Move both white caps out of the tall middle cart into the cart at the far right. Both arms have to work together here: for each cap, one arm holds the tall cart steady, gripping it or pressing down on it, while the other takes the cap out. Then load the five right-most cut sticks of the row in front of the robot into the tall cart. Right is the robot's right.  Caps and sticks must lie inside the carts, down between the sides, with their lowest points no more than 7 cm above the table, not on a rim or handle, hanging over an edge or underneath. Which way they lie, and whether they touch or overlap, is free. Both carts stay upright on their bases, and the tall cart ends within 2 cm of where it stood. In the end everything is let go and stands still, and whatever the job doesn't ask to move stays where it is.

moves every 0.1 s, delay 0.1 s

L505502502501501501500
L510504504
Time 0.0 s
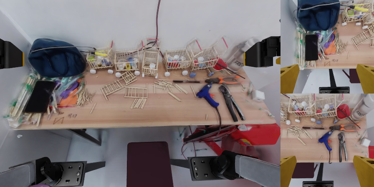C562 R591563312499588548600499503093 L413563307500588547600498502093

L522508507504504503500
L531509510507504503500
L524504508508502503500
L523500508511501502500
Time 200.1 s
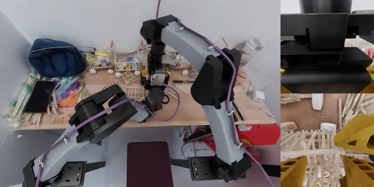C562 R522624349501600504503504400058 L522617347500493600600500500081

R493486506504499505500
R493484505504500505500
R493483505505499505500
R493481506505499506500
R493481505505499506500
R493481505505499506500
R493482506505500505500
R493482505505499505500
R493481505505500505500
R493481505505500505500
R493482505505499505500
R493481505505499506500
R493481505505500506500
R493481505505500506500
R493482505505499505500
R493482505505499505500
R493482505505499505500
R497484505504500503500
R501487504504500500500
R505488504504500498500
R509489504504500496500
R511492504504500494506
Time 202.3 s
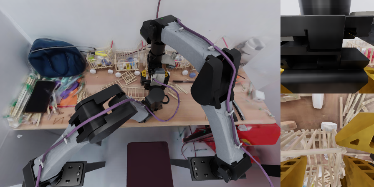C562 R522624350501600505503505400058 L522617347500493600600500500081

R513494503503500493506
R511499502502500493509
R510503500500500494506
R509503500500500494500
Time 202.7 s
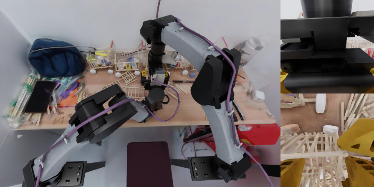C562 R523624350504600506503506400066 L522617347500493600600500500081

R508506499499500495500
R507509498498500495500
R507511498497500495500
R507514497497500495500
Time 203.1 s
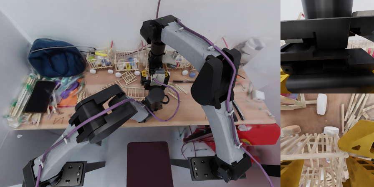C562 R524624350505600507503507400068 L522617347500493600600500500081

R507516497496500494500
R507516497496500494500
R507516497496500494500
R507514498497500495500
R507514498497500495500
R507513499497500495500
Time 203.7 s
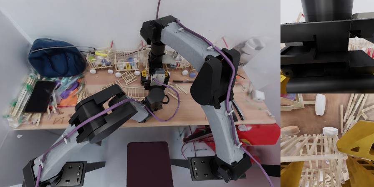C562 R524625350506600506503506400068 L522617347500493600600500500081

R506513499497500495500
R506513499498500495500
R506513499498500495500
R506513499498500495500
R506513499498500495500
R506513499498500495500
R506513499498500495500
R506513499498500495500
R506513499498500495500
R506513499498500495500
R506512500498500496500
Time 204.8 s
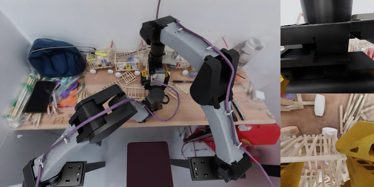C562 R524625349508600505503505400068 L523617347500493600600500500081

R505510501
R505508503
R504508503
R504508504
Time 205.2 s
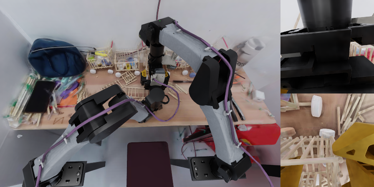C562 R524626349509600504504504400068 L523617347501493600600500499081

R504508504
R504507504
R504507504
R504508504
R504507504
R504507504
R504507504
R501498503501500500495
R498489501502500502495
R498482501504500503492
R497474502505500504492
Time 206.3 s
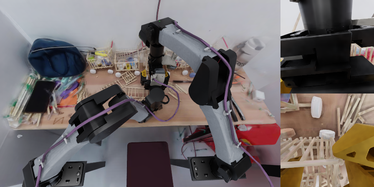C562 R525626349510599504504504400061 L523617347501493600600500499081

R496469502506500505492
R496463502507500506492
R495460502508500507492
R495457503508500507492
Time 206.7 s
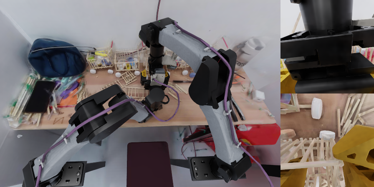C562 R525627349510599504504504400049 L523617347501493600600500499081

R495458502508500507495
R495458503508500507500
R495460502508500507500
R495462502507500506500
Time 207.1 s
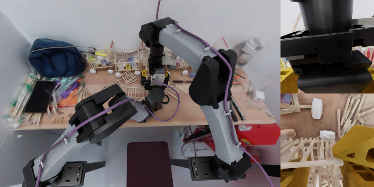C562 R525626349510599505504504400045 L523617347501493600600500499081

R495465502507500506500
R495469502506500506500
R495469502506500506500
R495471502505500505500
R495473502505500505500
R495473502505500505500
R495473502505500505500
R495473502505500505500
R495473502505500505500
R495473501505500505500
R495474501505500505500
R496478501504500505500
R497486501502500504500
R497492500501500503500
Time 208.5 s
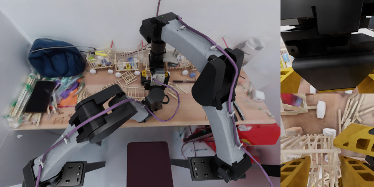C562 R525621349508599508504508400045 L523617347501493600600500499081

R496493500
R496493499
R496493500
R497493500
R497493500
R497493500
R497493500
R496493499
R496493500
R497494500
R497492504502500503507
R497491508504500504507
R497492512506501505516
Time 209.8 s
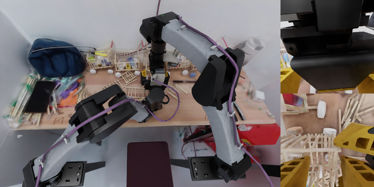C562 R525621350508599509504509400051 L523617347501493600600500499081

R497494516507501505513
R498496520508502505519
R498499521508502505513
R498503517506501503511
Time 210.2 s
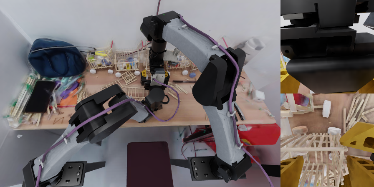C562 R525620353506599513502512401075 L523617347501493600600500499081

R498507513503501502505
R499511509
R499516508500501500500
R499516508
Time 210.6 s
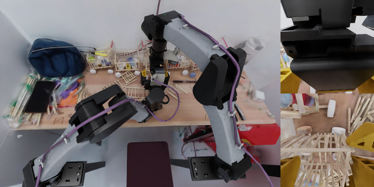C562 R525620354505599514502514401079 L522617347500493600600500500081

R499519507
R499522507499501500500
R499524507
R499527506498500499500
R499530506497500499500
R500530506497501499500
R500531506497501499500
R500531506497500499500
R500530506497500499500
R499530506497500499500
R500530506497501499500
R499530506497500499500
R500530506497500499500
R500529506497500499500
R500529506497500499500
R500529506497500499500
R500530506497501499500
R500529506497501499500
R500528505
R500520506
R500517506
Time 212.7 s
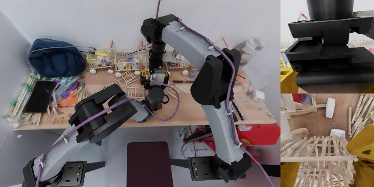C562 R525624354506599512502511401079 L522617347500493600600500500081

R500517506
R500517506
R499517506
R500517506
R500517505
R500517505
R500517504
R500517504
R500517504
R501517500497500499495
R501518496496500498495
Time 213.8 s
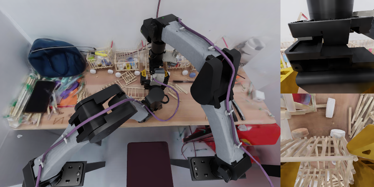C562 R525624354506599512502512401079 L522617347500493600600500500081

R500518494495499497500
R500518493495499497500
R500518493495499497495
R501519493495499497495
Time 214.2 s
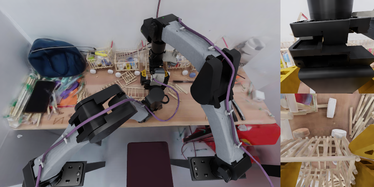C562 R525624354506599512502512401073 L522617347500493600600500500081

R500520493495499497490
R500520493494499498492
R500521493495499498490
R500522495495499498493
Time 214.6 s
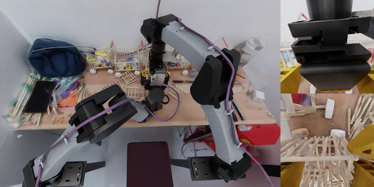C562 R525624353507599511502511401063 L522617347500493600600500500081

R500521496496499498492
R500521497496499498495
R500521498497499498500
R500521499497499498500
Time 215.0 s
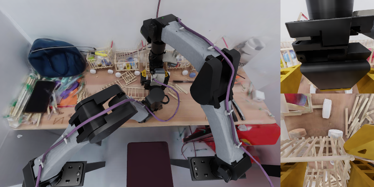C562 R525624352507599509502509400056 L522617347500493600600500500081

R500521499497499498500
R500521499497499498500
R499520499497499498500
R499519499498499498500
R499516500
R499514500498499499500
R499514500
R499514500
R499514500
R499514500
R499514500
R499514500
R499514500
R499514500
R499514500
R499514500
R499514500
R499514500
R499514500
R498514498497499500500
R496514495496500502500
R494513495495499503500
R492512494495499505500
R490511493494499506500
R488510493494499507500
R485509491494499509500
R483508491494499510500
R483507491494499509500
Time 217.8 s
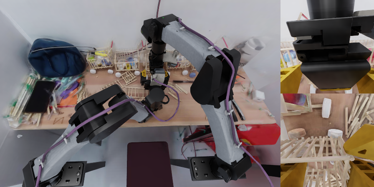C562 R525624353505599509501509400056 L522617347500493600600500500081

R484506490494498509500
R485504491495498508500
R486503491495499508500
R487502491495499507500
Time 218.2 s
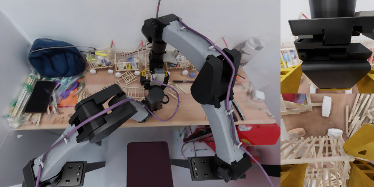C562 R524624353504600508501508400056 L522617347500493600600500500081

R487501492496499508500
R486500492496498508500
R487499492496498507500
R486498492497498507500
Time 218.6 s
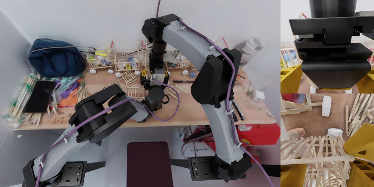C562 R524624353503600508501508400056 L522617347500493600600500500081

R487497492497498507500
R487496492497499507500
R487495493497499508500
R487495493497498508500
R487495493497498508500
R487495492498498507500
R487495492498498507500
R487495492498498507500
R488495492497498507500
R488495492497498507500
R488495492497498507500
R487495492498498507500
R487495492498498507500
R487495493498498507500
R488495492497498507500
R488495492497498507500
R486495493498498508506
R485495494498498508506
R484494495499498509505
R484493496499498509500
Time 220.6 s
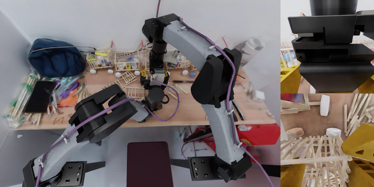C562 R524624352502600507501507400061 L522617347500493600600500500081

R483492497500498510500
R482490498501498510500
R482489498501498510500
R482488498501498510500
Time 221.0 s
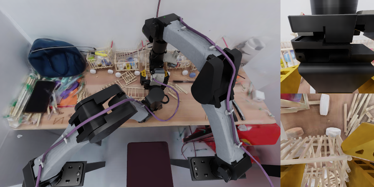C562 R524624352502600507500507400061 L522617347500493600600500500081

R483487498501498510500
R483486498502498510500
R483485498502498510500
R483484498502498509500
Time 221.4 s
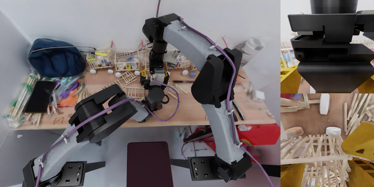C562 R523624352500600507500507400061 L522617347500493600600500500081

R484483498502498509500
R484482498503498509500
R484482498503498509500
R485481498503498509500
R485483498502498508500
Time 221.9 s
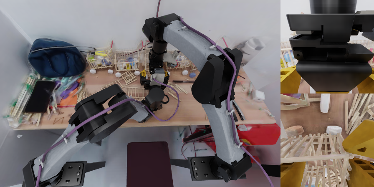C562 R523624352499600507500507400061 L522617347500493600600500500081

R486485497502498508500
R486484497502498508500
R486484497502498508500
R486484497502498508500
R486484497502498507500
R486484497502498507500
R488485497501498506500
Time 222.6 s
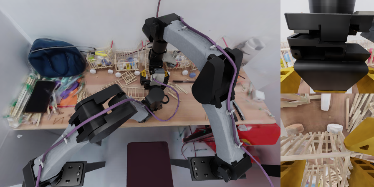C562 R522623353498600507500507400062 L522617347500493600600500500081

R489485496501498506500
R490485497502498505500
R490485497502498505500
R491485497502498505500
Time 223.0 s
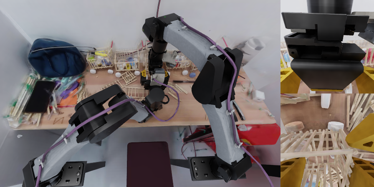C562 R522623353497600507500507400062 L522617347500493600600500500081

R491485496501498505500
R491485496501498504500
R492485496501498504500
R492485497502498504500
R491485497502498504500
R491485497502498504500
R492485496502498504500
R492485497502498504500
R492485496502498504500
R492481496502498504500
R492477496503498505500
R494477499505499504500
R496477502507499503500
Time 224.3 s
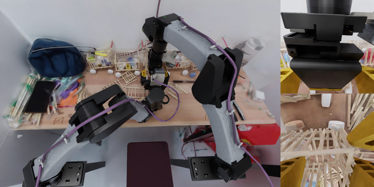C562 R521623353496600508500508400062 L522617347500493600600500500081

R499478505509500501508
R501478507511500500508
R504481509512501498513
R506483512513502496509
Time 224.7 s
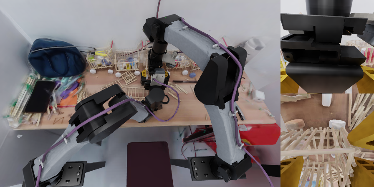C562 R522623353495599511500511401073 L523617347501493600600500499081

R505487511510501496507
R504491508508501496500 L498501501
R504495508506501497500 L498501501
R504499508505501496500
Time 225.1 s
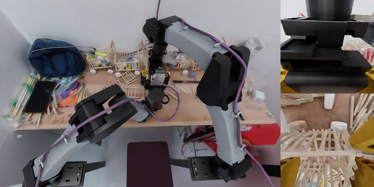C562 R522624353497599513500513401079 L523617347501493600600500499081

R504498508505501497500
R504501507505501496500
R504504507504501496500
R504506507503501496500
R505509507503501496500
R505511506503501495500
R504512506502501495500
R505512506502501495500
R505511506502501495500
R505511506502501495500
R505511506502501496500
R505511506502501495500
R505511506502501495500
R504511506502501495500
R505511506502501495500
R505511506502501495500
R505511506502501495500
R505511506502501495500
R505511506502501496500
R504511506502501496500
